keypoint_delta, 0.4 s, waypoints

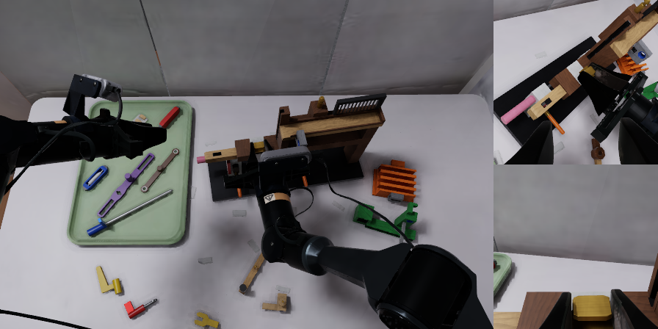R 26 707 357, -18 26 95, 98 1 18, 22. L -152 555 309, 73 55 40, 68 -52 -52, 39. Camera 864, 0 91 41, 100 0 0

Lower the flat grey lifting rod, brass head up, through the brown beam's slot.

R500500500510500501490500498 L496503504503498499496507498
